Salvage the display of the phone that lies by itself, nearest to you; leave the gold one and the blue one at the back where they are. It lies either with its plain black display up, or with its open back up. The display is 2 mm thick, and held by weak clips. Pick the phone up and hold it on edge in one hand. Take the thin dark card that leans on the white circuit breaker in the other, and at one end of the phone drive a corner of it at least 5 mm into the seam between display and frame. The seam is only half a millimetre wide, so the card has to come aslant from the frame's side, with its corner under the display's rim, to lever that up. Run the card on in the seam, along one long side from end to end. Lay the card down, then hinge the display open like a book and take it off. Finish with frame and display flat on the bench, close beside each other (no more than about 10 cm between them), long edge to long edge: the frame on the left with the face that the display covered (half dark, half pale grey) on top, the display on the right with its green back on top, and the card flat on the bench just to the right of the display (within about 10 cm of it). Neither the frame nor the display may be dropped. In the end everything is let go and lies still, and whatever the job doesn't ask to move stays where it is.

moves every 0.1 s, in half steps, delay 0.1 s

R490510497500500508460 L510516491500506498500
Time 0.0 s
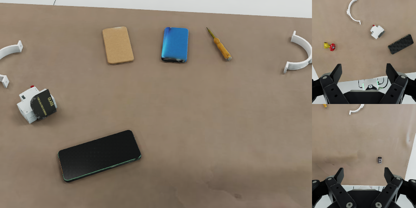C552 R608587374500600497600500496088e605542261 L406588387502600493598497480087e402544275

R482520493501500514460 L519534483500510496500
R467534490504502526460 L532556472500518492500
R459544484504502532464 L542570459501524490500
R461542478504502534481 L545568451503524488500
R460542470504500536488 L549568443503524486500
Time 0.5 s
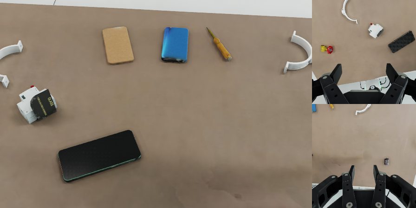C552 R604591375490599497599510494038e606542260 L409596386503600491596495472087e403544273

R456540469506500538500 L552568437503526484500
R456540469508500538500 L552570437503526484500
R456540467508500538500 L552572439503526484500
R454542467508500538500 L555574441505526484500
R456540467506500538500 L555572443505526486500
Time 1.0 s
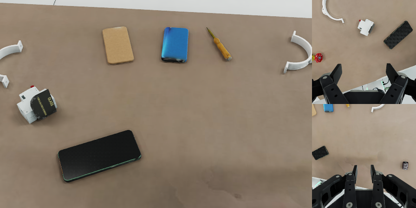C552 R596600373469595499595530493033e607541255 L417610379508599490590488458087e402542265

R456542467506502538500 L555574441505526486500
R456540469508502538500 L555572441503526484500
R456540471508502538500 L555570443503526484500
R454538469508502538500 L553570443503526484500
R454538469508502540500 L553570445505526484500
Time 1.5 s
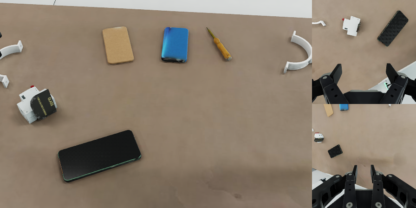C552 R588609370450586501586550493033e608541251 L425625371513598487581482444087e402542260

R454536471508502538500 L553568445505526484500
R454536471508502538500 L555568445505526484500
R454536471508502538500 L555568445505526484500
R454534473508502538500 L553566447505526484500
R454534473508504538500 L553566447505526484500
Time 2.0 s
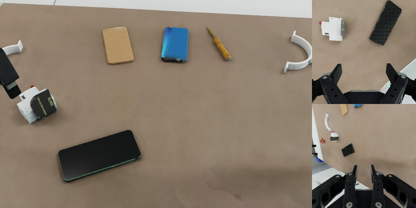C552 R580617367432573503573568493033e609541249 L433639363518597485569477431087e402542258

R452534475510504537500 L553568447503526484500
R455534477510504537500 L553566447503526484500
R453538477508504538500 L555566449503526484500
R453542479508504538500 L555568451503526484500
R457540485508504536500 L552564457503522486500
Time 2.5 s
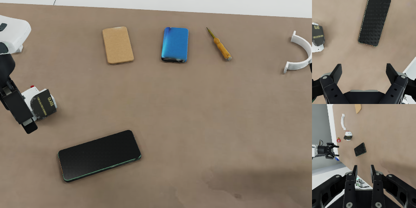C552 R572625363417555507555583494033e609541250 L441653354522596481555472421087e402542258

R453550487506504540500 L548562463503520486500
R447556487507504546500 L544558469503518488500
R443562483507502550500 L535540482501514490500
R445564483507502550500 L525524490502508492500
R459550490506502540500 L520508499502504494500
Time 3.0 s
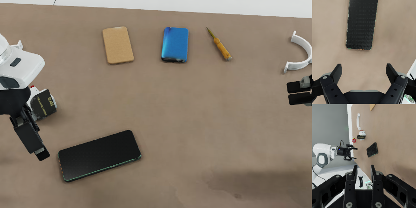C552 R562634359406532510532595496033e609542257 L446663348524595479543470415087e403542259

R468542496506502534500 L518502501502502494500
R472528500506502530500 L518500501
R474520500506504528500 L518500501
R478518499505504524500 L518500501
R482514499505504520500 L518500501
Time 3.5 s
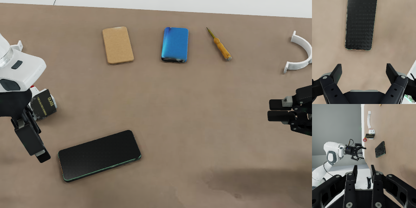C552 R555642357402514511514599497033e607545269 L447664347525595479542470415087e403542260

R484512499505502518500 L514500501
R486508499505502516500 L508502502
R484508499505502516500
R484510501505504516500
R484510501505504516500
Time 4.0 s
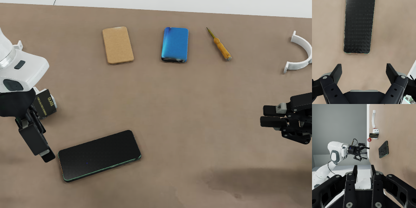C552 R553645356401506512506600498033e606547275 L449664348526594479541470414087e403542260

R488508501503504512500
R492504502503502510500
R494498502502502508500
R496494504504502506500
R496494506504502506500
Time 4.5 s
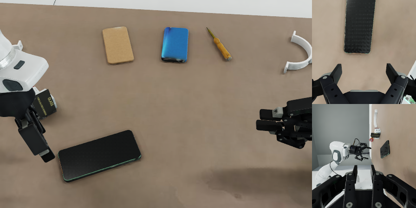C552 R552647355401503512502600498033e606548278 L449664348527594479541470414087e403542260

R496494506504502506500
R496494506504502506500
R496494506504502506500
R496494506504502506500
R498498504504502506500
R498500504
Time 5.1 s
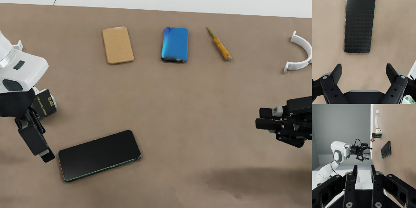C552 R551646355401501512501600499033e605548278 L449664348527594479541469414087e403542260

hold
R502502502
R504500504
R504500504
R504498504
R504498504
R504498504
R504498504
R504498504
R504500504
hold
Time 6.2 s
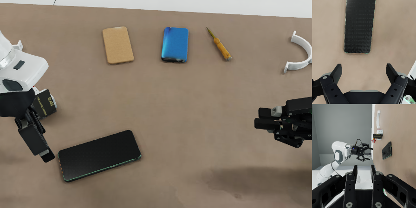C552 R551646356401500513500600500033e605549279 L449664348527594479541469414087e403542260

hold
hold
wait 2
L517506511502502506500
L533514524505506510500
L554524539505510516500
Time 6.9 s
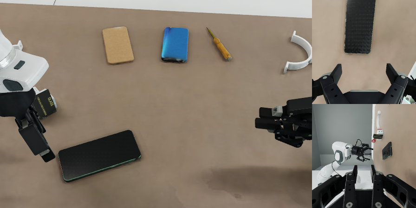C552 R551646356401499513499600500033e606549280 L449664348527594480541470414087e403542261

L569532552505512522500
L574536562506514526500
L574542568506514528500
L574546568506514528500
L560542561503512524500
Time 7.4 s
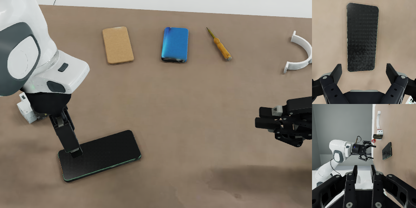C552 R551646356401499513499600500033e606549280 L462669354517597483537478410087e409544271

L545544545503508520500
L532546530503506516500
L517546517503504514500
L510544505503502512500
L504534502503500510500
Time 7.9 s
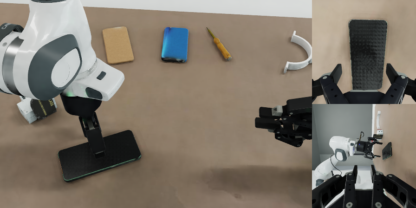C552 R551646356401499513499600500033e606549280 L470679359509598483534481408087e416548282

L500528502502500508500
L498522502504500508500
L496518502504502508500
L496512498502502508500
L496508496502502508500
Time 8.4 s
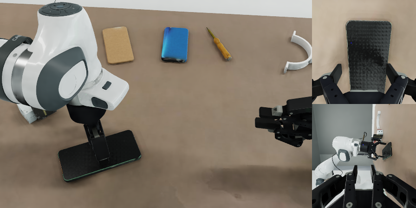C552 R551646356401499513499600500033e606549280 L471684358508598483534481408087e417549285

L498504492502500508500
L501504488504500508500
L501504484506500508500
L501506478509502510500
L497508478513502511500
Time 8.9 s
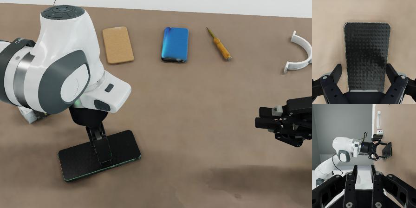C552 R551646356401499513499600500033e606549280 L473684358508598484535482408087e418549285

L495510478517502513500
L493512480521502515500
L491512481521502515500
L491514481517500513500
L491514481513500511500
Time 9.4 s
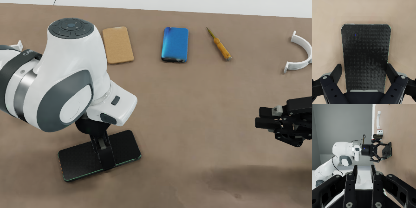C552 R551646356401499513499600500033e606549280 L473686357504600495535494407087e418548283

L489514483506500508500
L489514483504502508500
L489514483502502508500
L489514483500502508500
L489514483500500506500
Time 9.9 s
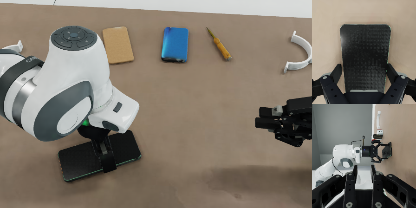C552 R551646356401499513499600500033e606549280 L473686357502600499535498406087e418548282

L489512483500500506500
L489512483500500506500
L489512483500500506500
L489512483500500506500
L489512483500500506500
L493504490500500506500
L500494500498500508500
L500494500498500508500
L500492500498500508500
L500492500500500506495
L498492502500500506495
L498492502500500506494
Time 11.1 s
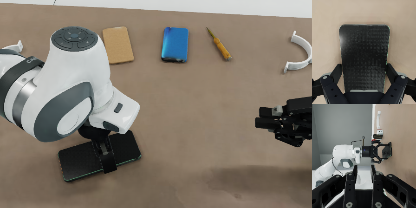C552 R551646356401499513499600500033e606549280 L474686357502600499535498406085e418548282

L496496498498500508500
L496496498498500508489
L496496498498500508490
L496496498498500508491
L496498498498500508490
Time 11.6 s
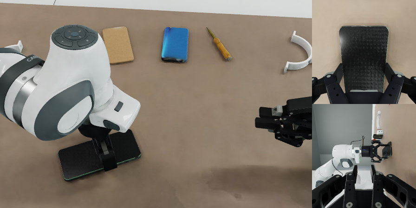C552 R551646356401499513499600500033e606549280 L474686357502600499535499406080e418548282

L496498498498500506490
hold
L496498502
L496498502
L496498502
L498486502
L498472502
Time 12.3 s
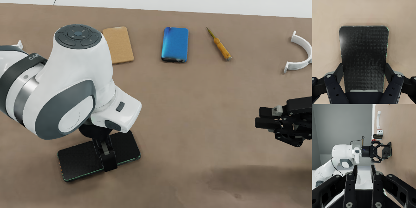C552 R551646356401499513499600500033e606549280 L474686357501600499535498407080e418548282

L510452501502506502490
L522430501502510502490
L542416498504516502490
L558410497504522500490
L552424497504522500490
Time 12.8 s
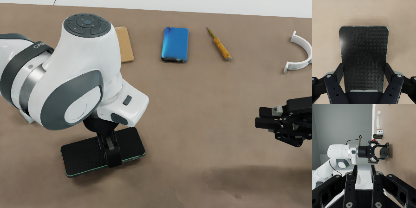C552 R551646356401499513499600500033e606549280 L478679356499600497532498405080e418547280

L558432497504526500490
L562438496502528500490
L556446499502526500490
L562442498502526500490
L568440500504528500490
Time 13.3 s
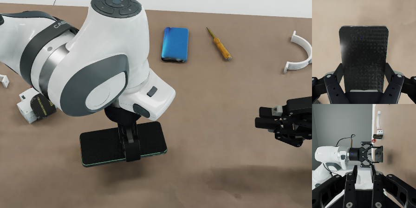C552 R551646356401499513499600500033e606549280 L489669354499600498519498402080e418547277

L560446502504526500490
R498500498 L568446502502528500490
L570446502502528500490
R496500498 L566454506502526500490
R490500501 L565458508502524500490
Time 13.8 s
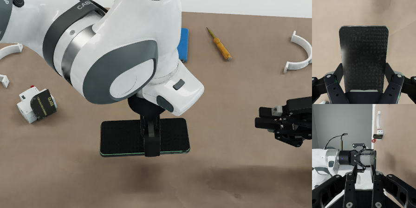C552 R551646356401499513499600500033e605549280 L501659351499600499505499400080e420547276

R486500501 L557464509500522500490
R482500503 L551468509500522500490
R482500505 L545472511500520500490
R484500507 L537476512502516500490
R485502509 L531480512502514502490
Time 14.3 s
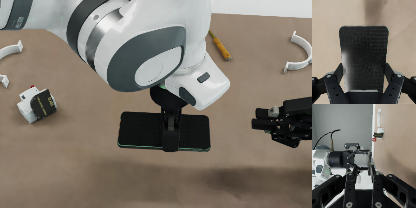C552 R549646355401499511499600500033e605549280 L510654350500600498494498400080e423548278

R483502511 L527482510502512502490
R481502511 L525482511502512500490
R479504511 L525482511502512500490
R479506511 L523482511502512500490
R481506511 L521484509502510500490
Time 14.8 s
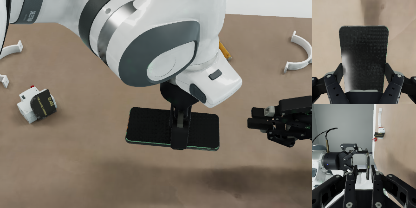C552 R547646355401498511498600500033e605549280 L514651350499600499490499401080e424549279

R487506511 L517488509502508500490
R491504511498504496500 L513490509502508500490
R493504510498504496500 L509492512500506500490
R495504510 L509492512500506500490
R493502510 L507492512
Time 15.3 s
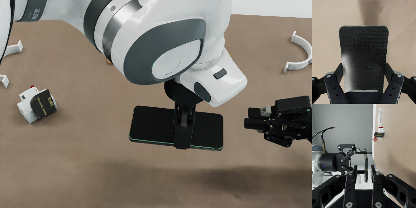C552 R546646355401499511499600500033e604549280 L515651350499600499488499401080e425549279

R493502510 L509492512502506500490
R493502510 L507494512502506500490
R493502510 L507492512502506500490
R493502510 L507492512
R494500508 L507492512
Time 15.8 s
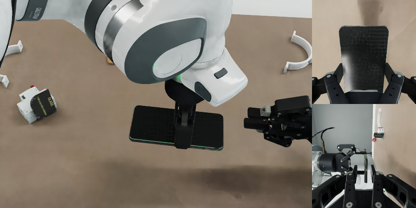C552 R546646356401499512499600500033e604549280 L515651350499600499488498401080e425549280

R496498506 L507492512
R500496504 L507492512
R502496504 L507494510
R502496504 L504496506
R502496502
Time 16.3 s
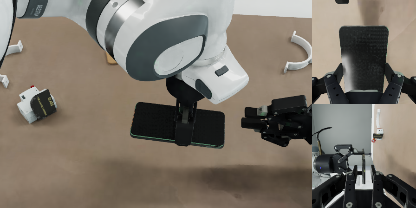C552 R545647356401500512500600499033e604549280 L516650351499600499486499401080e425549280

R502496502
R502496502
R502496502
R502496502
R502496502
R502496502
hold
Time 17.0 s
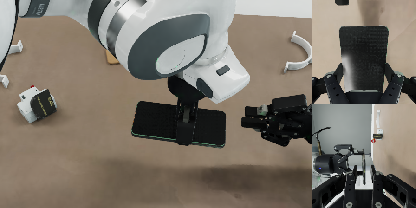C552 R545647357401500513500600499033e604549280 L516650351499600499486499401080e425549280

hold
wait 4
R490502501
R480502503500500502500
R464502506
R450504509500500504500
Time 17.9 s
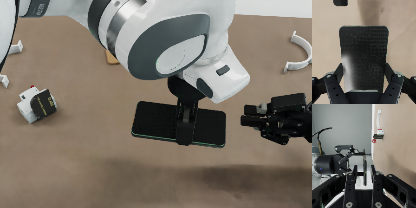C552 R544646357401500513500600499033e603549279 L516650351499600499486499401080e425549280

R442506509
R440508510
R458510508
R465510510
R469510514
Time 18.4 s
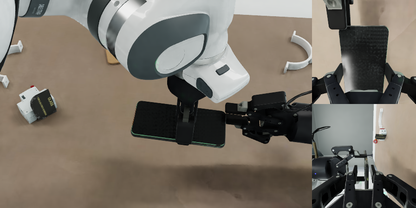C552 R535645358401498513498600499033e601549279 L516650352499600499486499401080e425549280

R469510514
R469510512
R471512512
R473512512
R475512512
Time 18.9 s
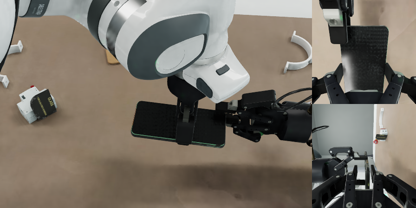C552 R531645358401498514498600500033e599549279 L516650352499600499486499401080e425549280

R477512511
R479514511
R483514511
R487514511
R491514511
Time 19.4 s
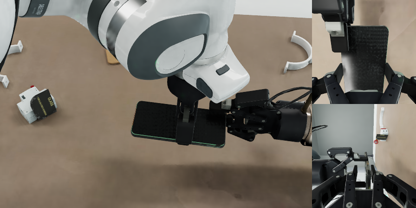C552 R528644358401498514498600500033e599549279 L516650352499600499486499401080e425549280

R493514510
R493514510
R496512508
R498508506500500502468
R502504504502500502468
